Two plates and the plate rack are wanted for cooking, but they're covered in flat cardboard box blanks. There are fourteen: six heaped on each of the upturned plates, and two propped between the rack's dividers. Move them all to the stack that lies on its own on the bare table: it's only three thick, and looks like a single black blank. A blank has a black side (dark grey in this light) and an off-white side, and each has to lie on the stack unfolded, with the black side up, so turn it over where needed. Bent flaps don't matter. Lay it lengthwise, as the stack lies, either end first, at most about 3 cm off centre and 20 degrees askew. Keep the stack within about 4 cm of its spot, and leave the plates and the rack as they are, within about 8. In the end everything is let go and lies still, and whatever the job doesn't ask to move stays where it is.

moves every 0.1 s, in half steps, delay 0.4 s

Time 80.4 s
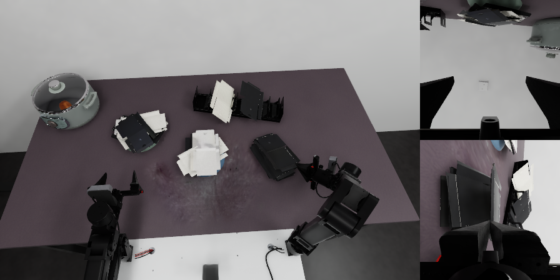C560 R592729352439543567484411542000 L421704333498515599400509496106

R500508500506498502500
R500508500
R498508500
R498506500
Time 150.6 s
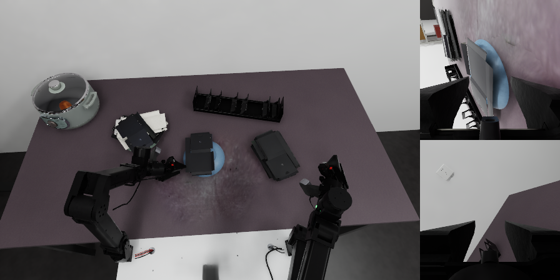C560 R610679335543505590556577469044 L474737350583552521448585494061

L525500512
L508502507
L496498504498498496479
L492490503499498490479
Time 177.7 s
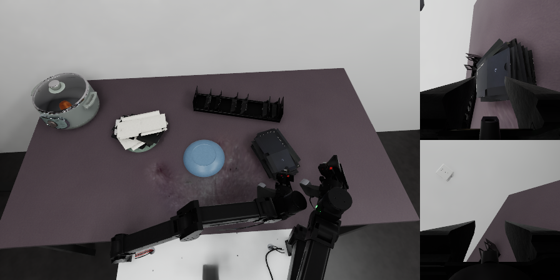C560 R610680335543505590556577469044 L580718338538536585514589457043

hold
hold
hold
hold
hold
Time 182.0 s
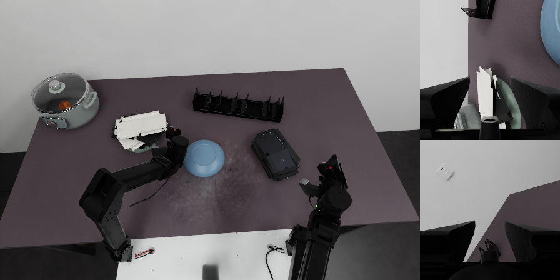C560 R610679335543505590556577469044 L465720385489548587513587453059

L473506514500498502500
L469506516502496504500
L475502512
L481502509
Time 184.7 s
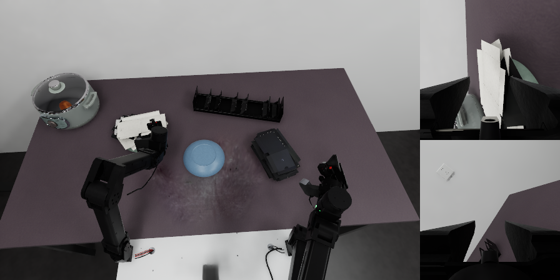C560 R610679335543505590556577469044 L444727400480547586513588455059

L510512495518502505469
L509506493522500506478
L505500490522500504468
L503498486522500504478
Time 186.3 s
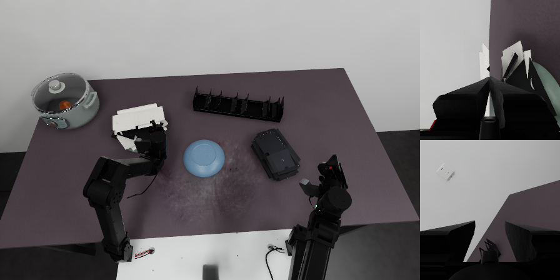C560 R610679335543505590556577469044 L447720399481528594501596472000

L542500495495528536500
L538500495498526530500
L532498496498522524500
L520498500499514514500
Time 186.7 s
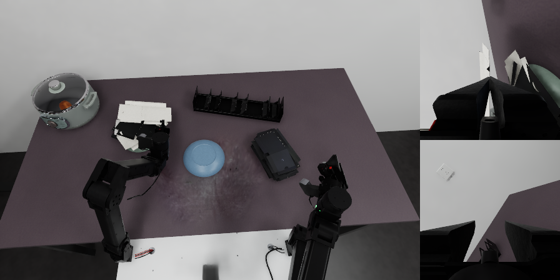C560 R610679335543505590556577469044 L454720398492529595475592470000

L520498500499512510500
L520496500499512510500
L524496500501514512500
L524496500501514514500
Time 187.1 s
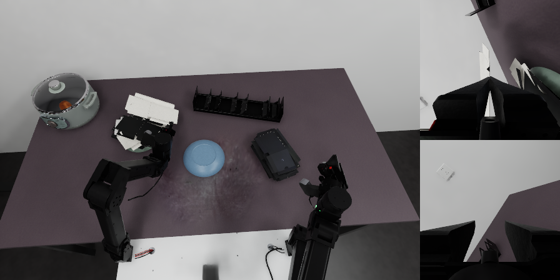C560 R610679335543505590556577469044 L459720397499529596457586473000

L524496500501514514500
L518496499501510508500
L512500499500506504500
L508500501
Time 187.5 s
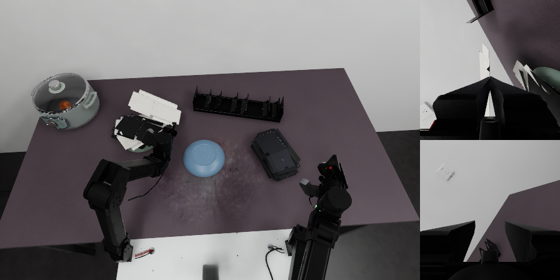C560 R610679335543505590556577469044 L461719397502529596449583476000

L508500501
L506500500
L506500500
L506500500
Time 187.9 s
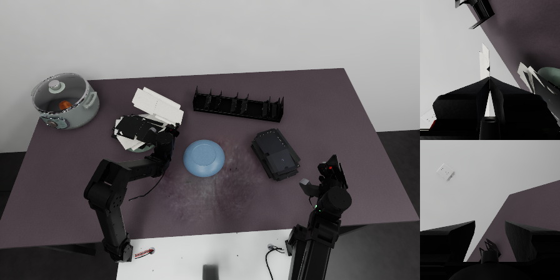C560 R610679335543505590556577469044 L463719397504529596445581478000

L504500500
hold
hold
hold
hold
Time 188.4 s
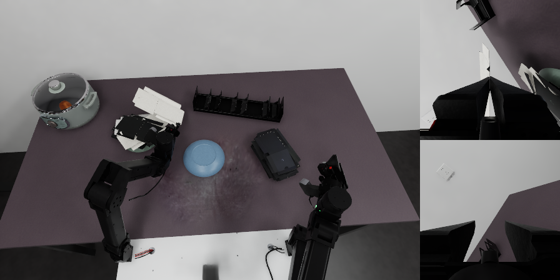C560 R610679335543505590556577469044 L463719397505529595445581478000

L520498500509508513500
L540494499518514525500
L552488498526516532500
L548486496528514534500
L544486495528514534500
L544486495528514534500
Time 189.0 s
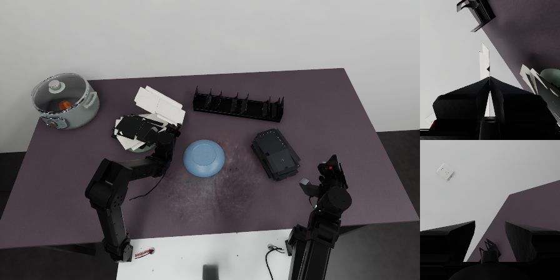C560 R610679335543505590556577469044 L469719397509524597436576487000

L546486495528514534500
L548484496528514534500
L551482494528516534500
L551484494528516534500
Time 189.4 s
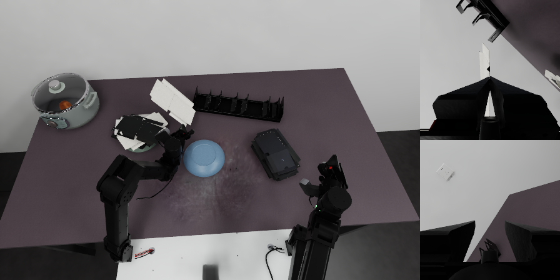C560 R610679335543505590556577469044 L477718396515513598423563503000

L551484494528516534500
L551486494528516534500
L553486492528516534500
L553488492528516534500
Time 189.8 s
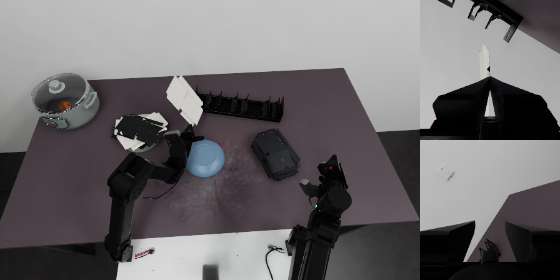C560 R610679335543505590556577469044 L487717395524500597411540522000

L553488492528516534500
L551490492528516534500
L551490492526516532500
L553492490526516534500
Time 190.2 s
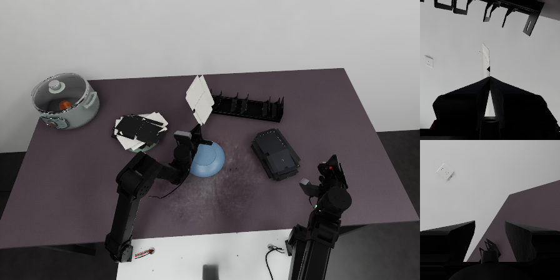C560 R610679335543505590556577469044 L496715395534492594408519535000

L553492490526516534500
L553494492526516534500
L553496492526516534500
L553498492523516536500
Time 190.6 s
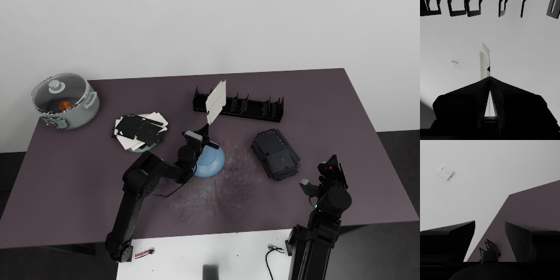C560 R610679335543505590556577469044 L506714394547485587412489546000

L553500490523516536500
L553502490523516536500
L553504492523516536500
L553504492523516536500
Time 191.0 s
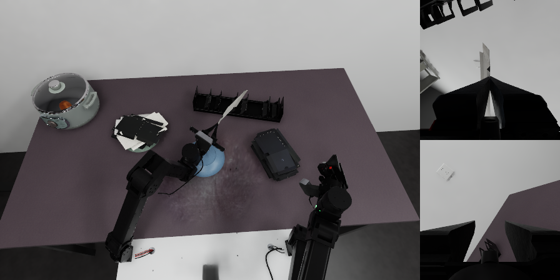C560 R610679335543505590556577469044 L515712393558483580421466550000

L553504492524516534500
L553506492521516536500
L553506492521516536500
L553506492521516536500
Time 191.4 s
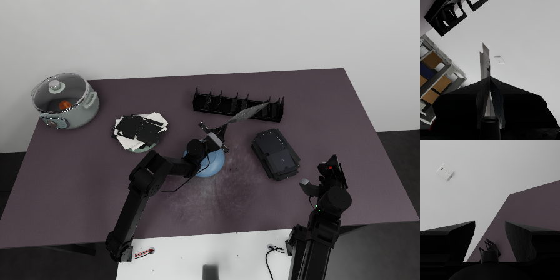C560 R610679335543505590556577469044 L524711392569484571436441550000

L553506492523516536500
L553510492521516536500
L553510492521516536500
L553510492521516536500
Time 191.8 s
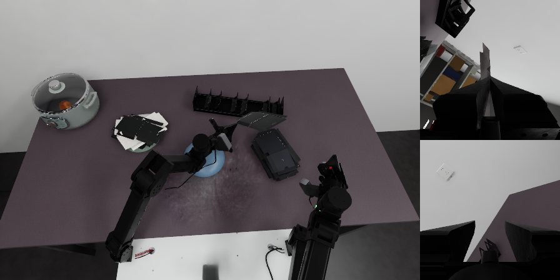C560 R610679335543505590556577469044 L534709391579490561456422544000

L553510492521516536500
L551510492521516538500
L551510490521518538500
L551512490521518536500
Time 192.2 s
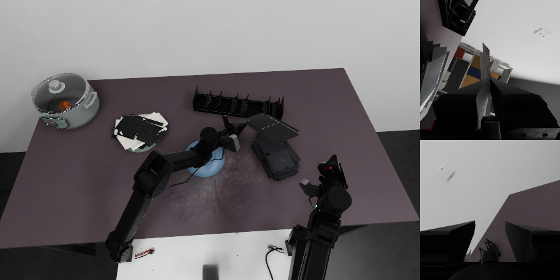C560 R610679335543505590556577469044 L544708391586499552479408534000

L547520487521518536500
L543530485521516538500
L521548486512512527500
L503560488503506514500
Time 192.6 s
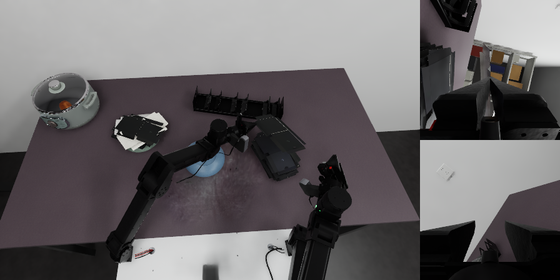C560 R610679335543505590556577469044 L554707390590511543503402519000

L494560494500504506500
L492546495
L492532495
L494522498
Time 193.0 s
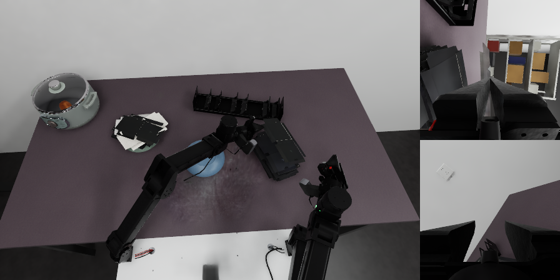C560 R610679335543505590556577469044 L559712387590522538520402508000

L496520498
L494522498
L494524498
L494526498
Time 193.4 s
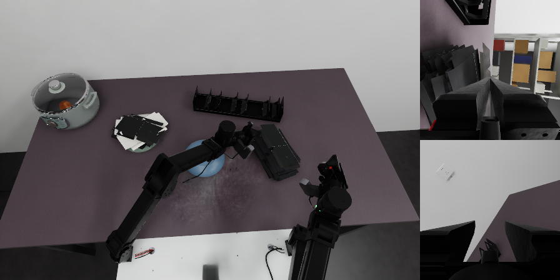C560 R610679335543505590556577469044 L558719386590523537522403507000

L494526496
L496522498
L498516498
L498512498
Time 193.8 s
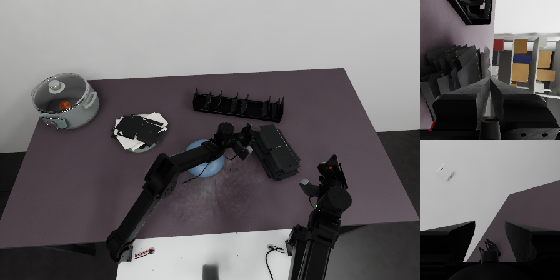C560 R610679335543505590556577469044 L557721386590522537521402506000

L498510498
L498510498
L498510498
L500510498
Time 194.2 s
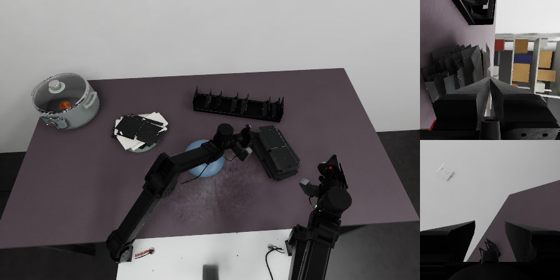C560 R610679335543505590556577469044 L557722386590522537521402506000

L500508498
L500504498
hold
hold
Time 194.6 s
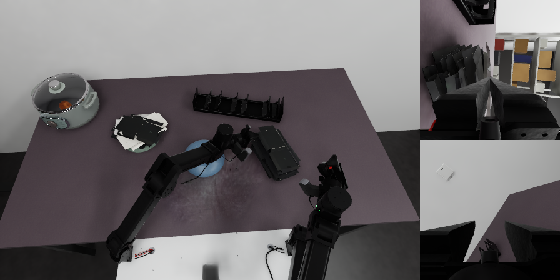C560 R610679335543505590556577469044 L557723386590522537521403507000

hold
hold
hold
L500500500495500516540
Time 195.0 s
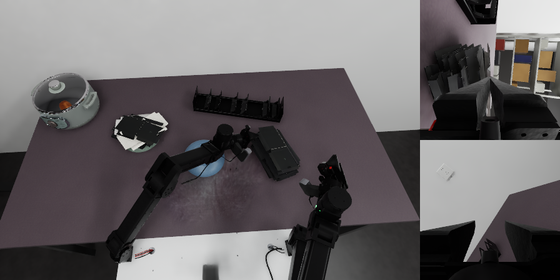C560 R610679335543505590556577469044 L557724386590523537521403508000

L500500500490500531540
L480496497489498535533
L465492489492498531514
L472494494497500518500
L475472492499500512500
L471448492499500512500
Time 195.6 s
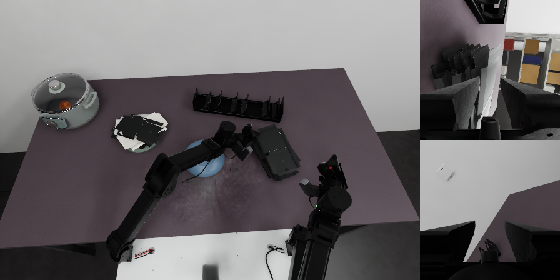C560 R610679335543505590556577469044 L556724386586537535535407514040

L480450495501498508500
L492470501
L496498502
L496504502
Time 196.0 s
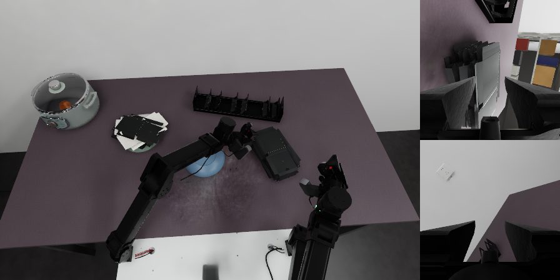C560 R610679335543505590556577469044 L551720383582547532544412517043

hold
hold
hold
hold
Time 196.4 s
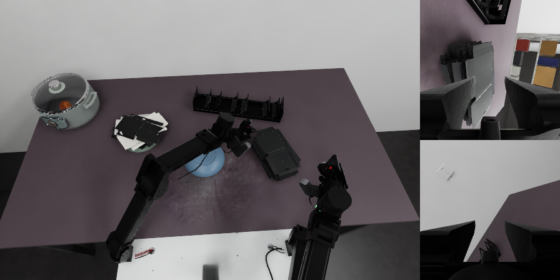C560 R610679335543505590556577469044 L550716383582547534544412516043

hold
R506470498500504500500 L472492502500486498512
R514440499500508500500 L444484502500472494512
R514446497500508500500 L455476507501476492507
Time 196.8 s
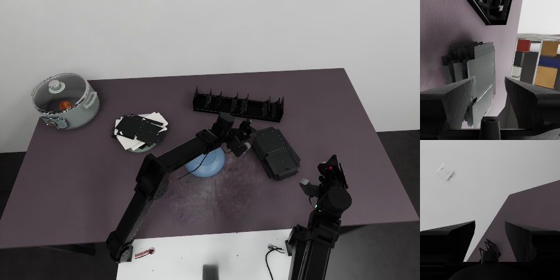C560 R610679335543505590556577469044 L549716383581548534545412516043

R516450497500508500500 L451474510503472490506
R518446499498508502500 L437488505501466490505
R512452499 L451492506501474492500
R514452499500506500500 L449488508503472490500
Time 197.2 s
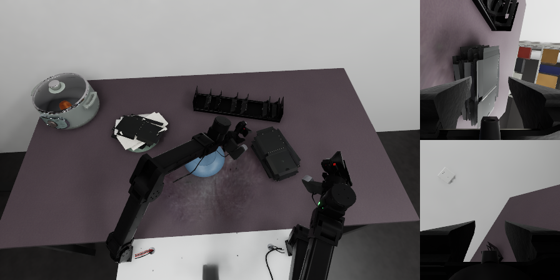C560 R612671336545504589556577468044 L542715383577547543542412521055

R518446501498506502500 L435492505503466488500
R512454501 L452492504503474490500
R512456501500504500500 L449490508503472490500
R516450503498506502500 L436494503503466490500
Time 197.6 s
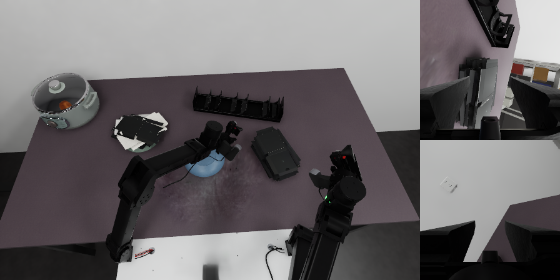C560 R615662336550505587554576465044 L532715383570545555536411527059

R514456501 L450494504503474490500
R514458501500506500500 L447492506503472490500
R520452503498508502500 L436496503503468488500
R516460501500506500500 L450494504503474490500
